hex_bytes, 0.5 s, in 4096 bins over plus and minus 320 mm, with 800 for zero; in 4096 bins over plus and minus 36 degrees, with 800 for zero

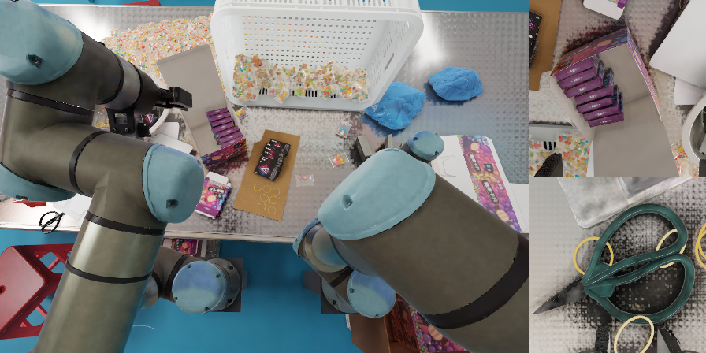R 381 830 289, 0 100 0, -50 0 -87, 34. L -226 435 342, 0 89 46, -100 0 0, 88. Camera 852, -1 93 37, 100 2 0

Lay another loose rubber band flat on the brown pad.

7FF8018198008008009B1800800800800800800000
